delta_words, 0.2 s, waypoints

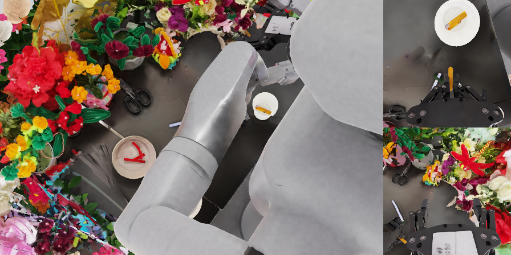R 121 1020 514, -73 56 39, 46 -3 89, 70. L 94 1171 379, 4 100 5, 46 3 -89, 5. Camera 1249, 0 96 28, 100 0 0

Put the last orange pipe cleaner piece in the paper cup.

L right 32 away 12 tipaway 1 ccw 1 close 3
